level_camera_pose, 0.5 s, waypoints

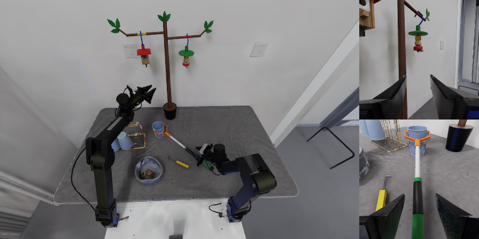R 103 798 465, -72 41 56, 62 -1 79, 49. L -159 482 704, 70 -24 67, 69 -2 -73, 39. Camera 880, 0 73 68, 100 -1 0
R526700366428541556562499579049 L460621426570476567569498427039

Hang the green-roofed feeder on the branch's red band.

R528689363428543555561501579050 L460620426570476567569499427040
